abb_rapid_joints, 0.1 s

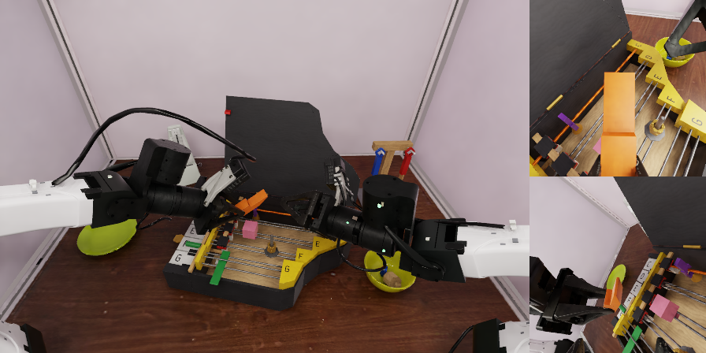R joints 58 70 39 20 5 54, 229 -64 244, 60 78 -19, 39 -49 -78, 50. L joints -49 83 61 -11 16 16, 255 47 210, 33 -78 -53, -94 -34 -8, 21. Camera -163 -8 630, 78 -1 -62, -2 -100 -1
T_ROB_R: MoveAbsJ [58.3,69.7,39.0,20.2,5.5,53.6], vmax, fine, tool0;
T_ROB_R: g_MoveTo 50.3;
T_ROB_L: MoveAbsJ [-48.7,82.6,60.7,-11.1,15.6,15.8], vmax, fine, tool0;
T_ROB_L: g_MoveTo 21.5;

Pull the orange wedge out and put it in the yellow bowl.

T_ROB_R: MoveAbsJ [60.1,74.0,43.7,18.8,10.2,61.9], vmax, fine, tool0;
T_ROB_R: g_MoveTo 50.9;
T_ROB_L: MoveAbsJ [-49.1,83.1,60.2,-6.2,14.0,13.8], vmax, fine, tool0;
T_ROB_L: g_MoveTo 0.0;
